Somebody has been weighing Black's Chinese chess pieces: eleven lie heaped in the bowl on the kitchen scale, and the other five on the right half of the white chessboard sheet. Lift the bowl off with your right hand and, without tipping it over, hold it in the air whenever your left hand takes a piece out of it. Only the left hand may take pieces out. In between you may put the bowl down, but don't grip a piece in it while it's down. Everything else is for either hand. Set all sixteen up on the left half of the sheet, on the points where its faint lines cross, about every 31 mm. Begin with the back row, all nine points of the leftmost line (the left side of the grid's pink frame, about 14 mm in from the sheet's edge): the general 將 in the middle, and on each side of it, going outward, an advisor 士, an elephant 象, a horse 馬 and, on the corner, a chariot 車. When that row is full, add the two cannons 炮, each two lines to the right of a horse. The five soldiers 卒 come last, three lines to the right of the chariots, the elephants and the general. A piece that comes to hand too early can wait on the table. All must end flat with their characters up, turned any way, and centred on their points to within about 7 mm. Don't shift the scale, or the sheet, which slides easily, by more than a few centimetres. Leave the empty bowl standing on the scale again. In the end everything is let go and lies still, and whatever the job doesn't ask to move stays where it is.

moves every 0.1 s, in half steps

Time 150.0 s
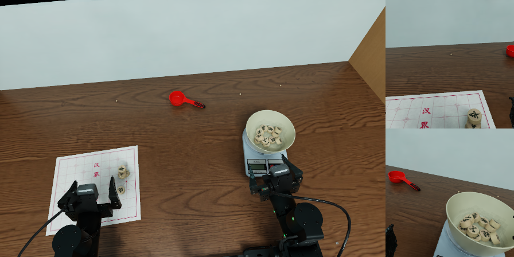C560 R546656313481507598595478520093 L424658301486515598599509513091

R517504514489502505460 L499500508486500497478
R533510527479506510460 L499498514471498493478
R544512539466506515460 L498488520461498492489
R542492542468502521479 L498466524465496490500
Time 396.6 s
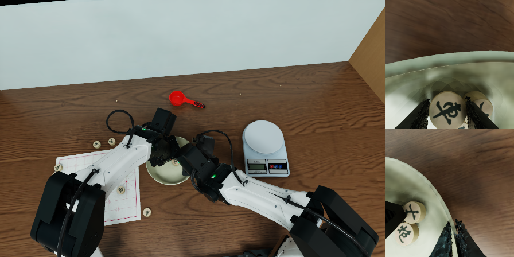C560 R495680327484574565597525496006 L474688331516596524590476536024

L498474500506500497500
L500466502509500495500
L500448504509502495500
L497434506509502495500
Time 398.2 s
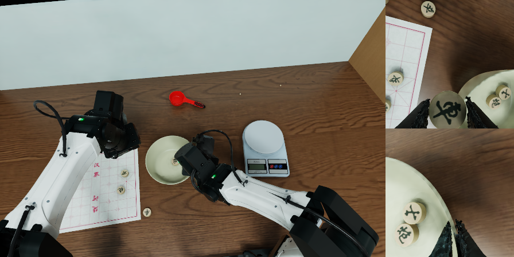C560 R495680327483574565597525496006 L446663330509595531592480535024

L441490508513512507500
L435496510513512507500
L417502508513510509500
L441496508511510507500
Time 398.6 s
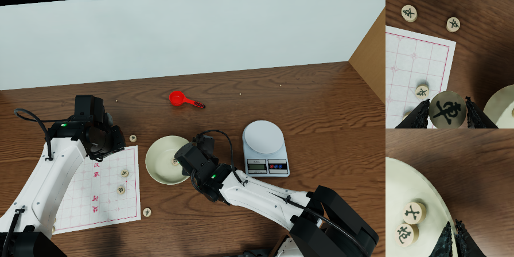C560 R495680327483574565597525496006 L433665330505594535593483533024

L445498509513512507500
L439502510515512508500
L423508506515510508500
L445502505511510507500
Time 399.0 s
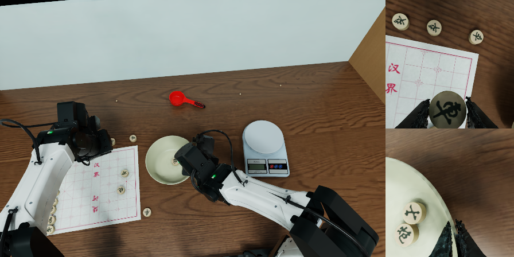C560 R495680327483574565597525496006 L422669331501592539594486531024

L447502507511512507500
L440504512513512507500
L423512508513510507500
L445510507510510505500
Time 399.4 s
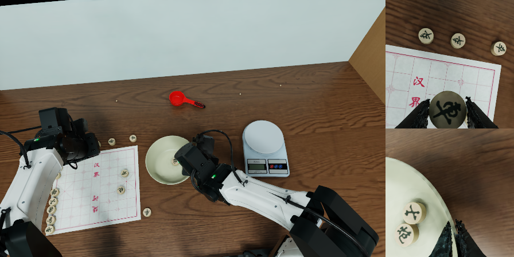C560 R495680327483574565597525496006 L411671331498590544595488530024

L447516507507512507500
L441522510507512507500
L425532509507510507500
L445528505504510504500
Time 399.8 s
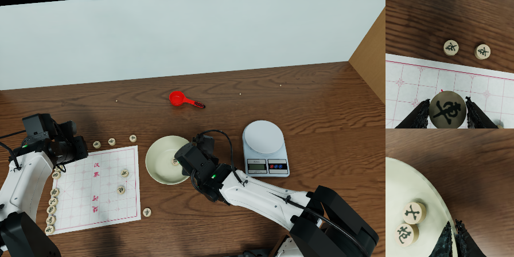C560 R495680327483574565597525496006 L400674332494588547596491528024

L447526507506512505500
L441524510509512507500
L425532509509512507500
L447528505504510504500
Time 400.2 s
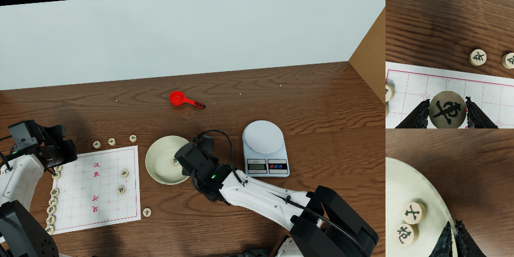C560 R495680327483574565597525496006 L389678332491586550596494527024

L447526507506512505500
L438524512509512507500
L421530508509510507500
L445524507506510505500
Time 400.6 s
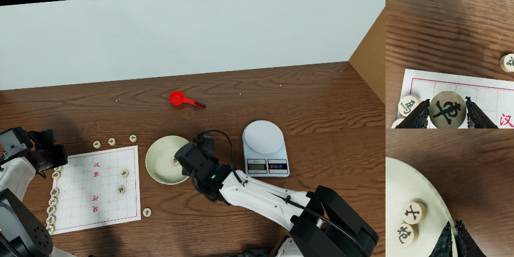C560 R495680327483574565597525496006 L379684331489585552597497525024

L451520511508512505500
L450512519511512507500
L444516518511510507500
L450512517510508505500
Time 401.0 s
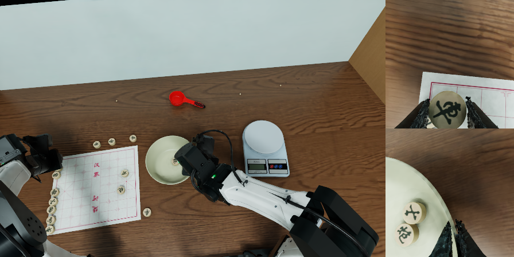C560 R495680327483574565597525496006 L372689331489584553597498523025

L464500520510508505500
L472498523512508505500
L477498526512506505500
L482504520508506503500
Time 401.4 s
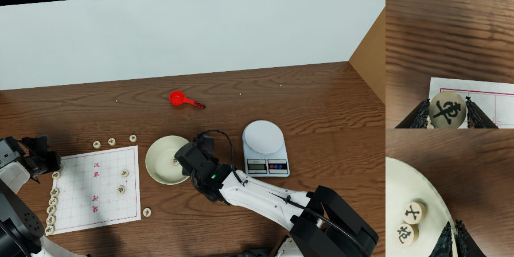C560 R495680327483574565597525496006 L370691332488582555598499522025

L486510515506504501500
L487510513506504501500
L487512511506504501500
L489516507504504500500
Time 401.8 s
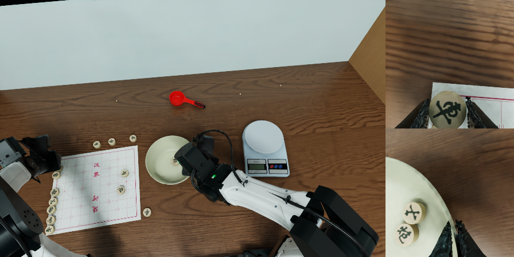C560 R495680327483574565597525496006 L369693333487582556598500522025

L493516505
L496512504
L496508504
L495506506
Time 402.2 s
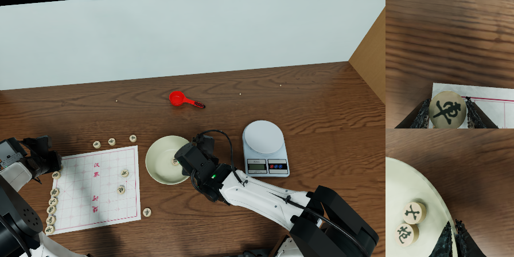C560 R495680327483574565597525496006 L368694333487582556598500522025

L493506505
L495506506
L496504504
L496498504
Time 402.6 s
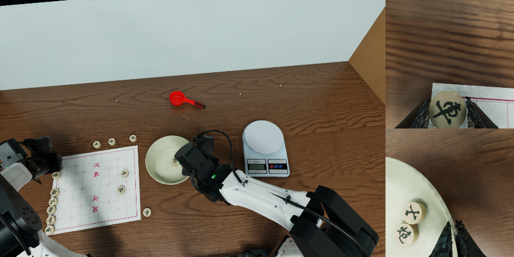C560 R495680327483574565597525496006 L368695333488582557598500521025

L496496504
L498496504
L498496504
L498496504
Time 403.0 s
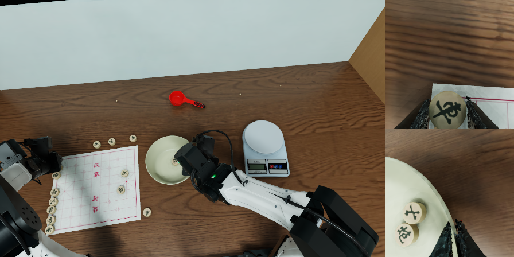C560 R495680327483574565597525496006 L368695333489581557598499520025

L498496504
L498496504
L498496504
L498496504
L497502510502500500500
L498508516504502500500
L501508514
L503508510
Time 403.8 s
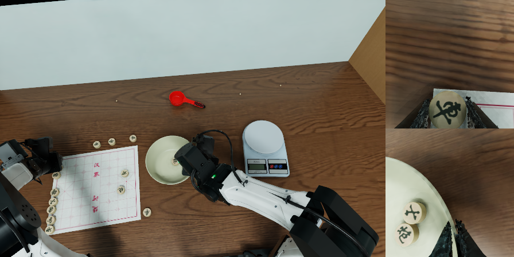C560 R495680327483574565597525496006 L368697334489581558598500520025

L503508508
L505510507498502500500
L506514505
L506514503496502498500
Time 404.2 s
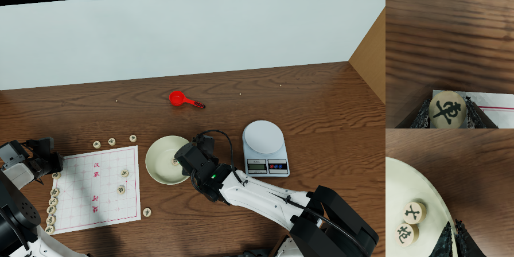C560 R495680327483574565597525496006 L367699334489581558598499520025

L504512502
L504506504
L503500506
L503498506
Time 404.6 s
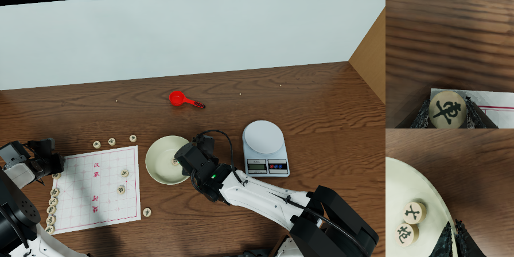C560 R495680327483574565597525496006 L368700334490582557598499519025

L503496506
L504498504
L506498505
L504498504
L502498504
hold
hold
hold
L502502498
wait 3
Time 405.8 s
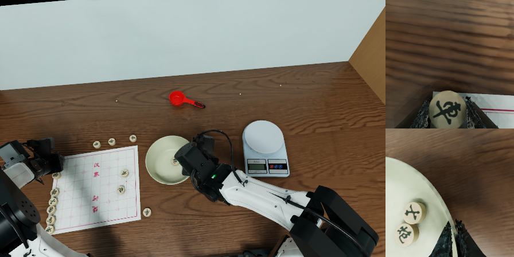C560 R495680327483574565597525496006 L367700335490581557598499519025

L502502498500498500514
L502502498500498500512
L502502498500500500505
hold
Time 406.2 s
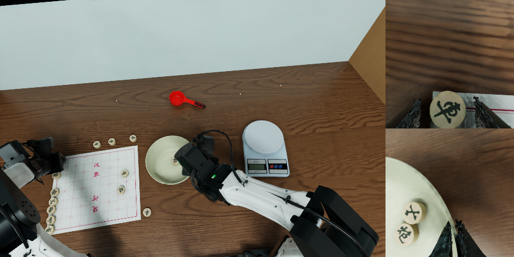C560 R495680327483574565597525496006 L367700335490581557598499519036

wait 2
L498482504504500502500
L495464508508498505500
L493444511511498507500
L488424517515500512500
L503406514513502509500
L521402510510504505500
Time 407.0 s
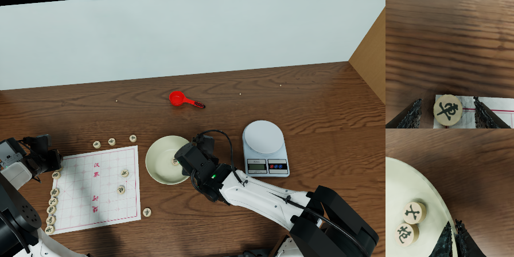C560 R495680327483574565597525496006 L368694335488580559598500519036

L547414509506508503500
L563424512506510503500
L574438507504512500500
L581454496498510498500
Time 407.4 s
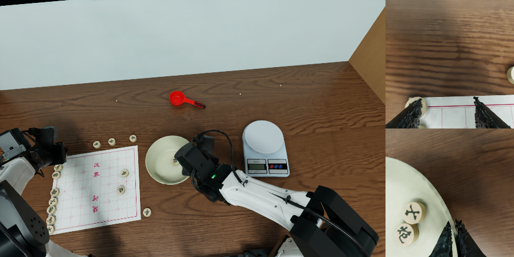C560 R495680327483574565597525496006 L379684338493579561599501510036

L584466488496510496500
L584468486494508495500
L582468486494508495500
L580466486496508498500
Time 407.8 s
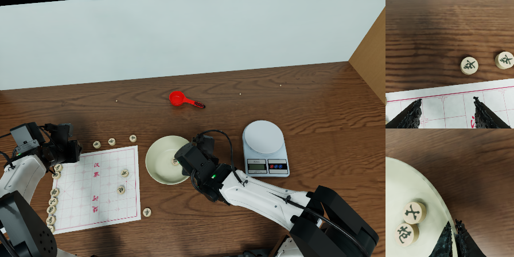C560 R495680327483574565597525496006 L394680337501581558600498502036

L580468486496508498500
L580468486494508497500
L580470486494508495500
L578468488496506496500
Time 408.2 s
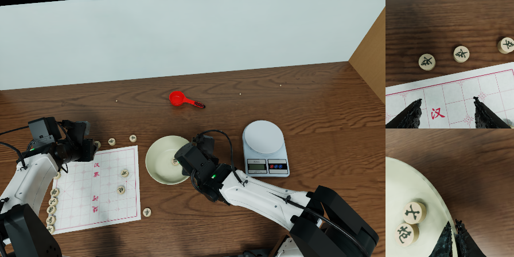C560 R495680327483574565597525496006 L409676336508584554600495493036

L577466490496506496500
L577464490496506498500
L577462492496506498500
L575458497500506498500
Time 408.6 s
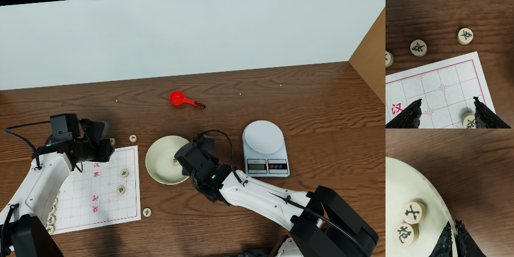C560 R495680327483574565597525496006 L424675333515587548599491485036

L574452503502506498500
L574450505502506498500
L576452506502506498500
L576454504502506498500
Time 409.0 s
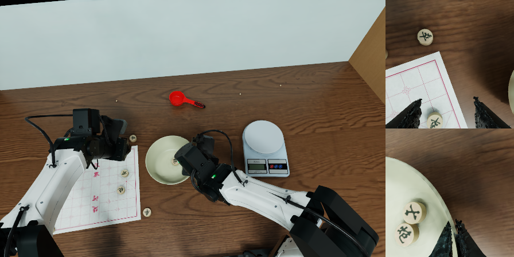C560 R495680327483574565597525496006 L438672333520588543597489477036

L576458504502506496500
L576462504500504496500
L576466504500504496500
L578472504498506498500
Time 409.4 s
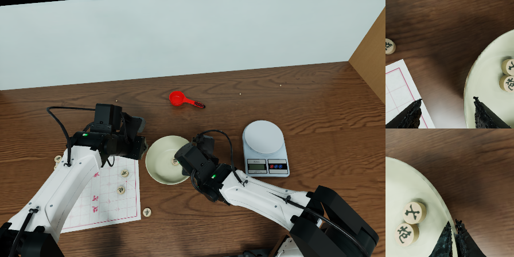C560 R495680327483574565597525496006 L453669332525588540594487470036

L578482504496506498500
L578490504494506499500
L576492504492506499500
L548490505
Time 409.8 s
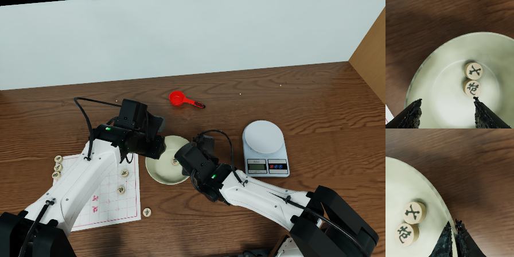C560 R495680327483574565597525496006 L466668331529589535592485463036

L539494508498500498500
L537500508498498498500
L544502506498500500500
L539500508498500500500
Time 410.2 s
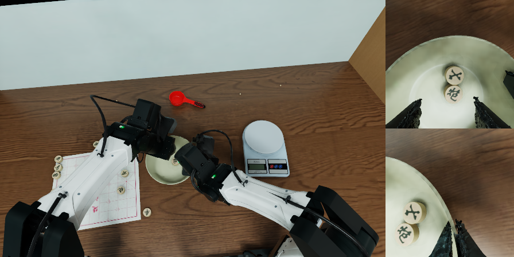C560 R495680327483574565597525496006 L475670330531590530590482460036

L523494512
L511500513
L505504513
L505508513
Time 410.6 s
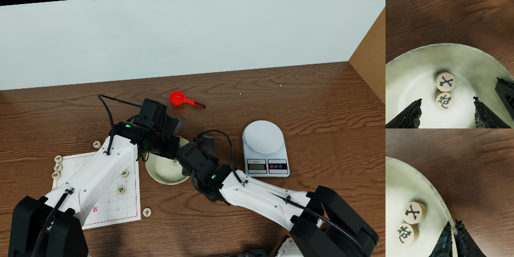C560 R495680327483574565597525496006 L478671331532590530590482460036

L501514508
L499518506
L498524502
L498528498
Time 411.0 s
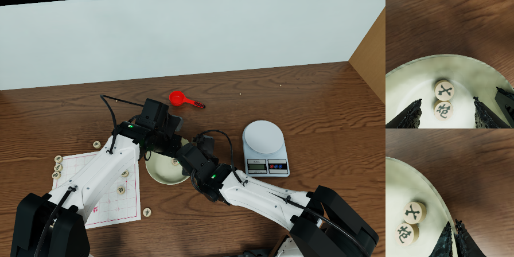C560 R495680327483574565597525496006 L479672333533589532590482460036

L495526493
L493520493
L492516495
L492514495
L492514495
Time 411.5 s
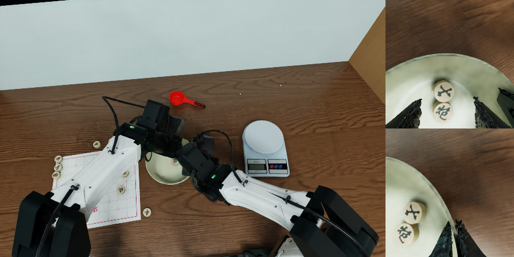C560 R495680327483574565597525496006 L479673333532589532590482460036

L492514495
L494510495
L496506498
L498504500
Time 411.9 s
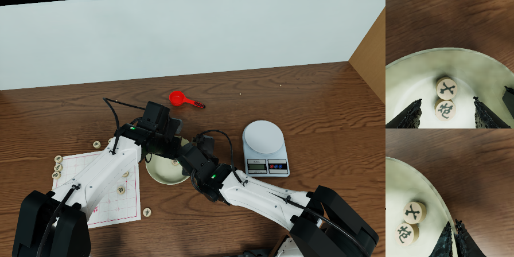C560 R495680327483574565597525496006 L478674332531590531591482461036

hold
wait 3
L504522498
L508540499
L507542495
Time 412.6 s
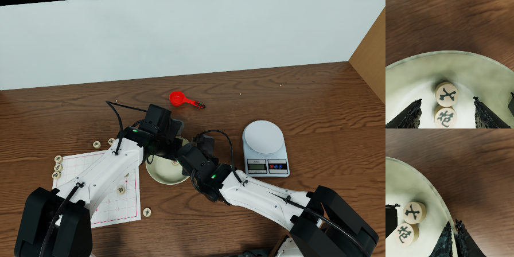C560 R495680327483574565597525496006 L479678333531589532590482461036

L505538494
L504528498
L504526500
L502520498
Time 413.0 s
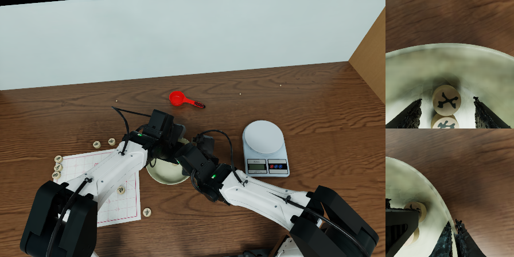C560 R495680327483574565597525496006 L480684332531590531590482461036

L502516498
L504514500
L504514502
L502516500
